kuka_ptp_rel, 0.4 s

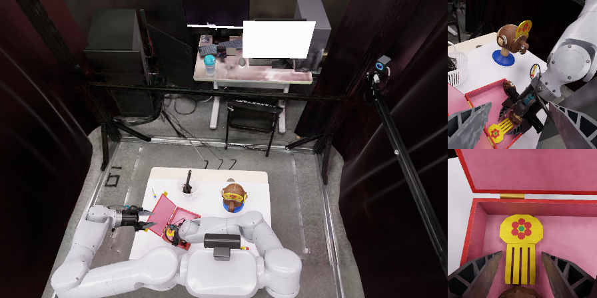R joints -42 -100 -18 -67 75 34 -24, 241 280 91, 17 48 -86, 94 -33 0, 43. L joints 7 13 24 -91 -63 0 -73, 248 349 319, 20 -82 -54, -81 -45 38, 64. Camera -105 -16 1518, 54 3 -84, 4 -100 -1

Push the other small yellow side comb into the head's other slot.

R: PTP_REL {A1 0.00, A2 0.15, A3 -0.12, A4 -0.28, A5 -0.14, A6 -0.19, A7 -0.01}
R: GRIP(0.0)
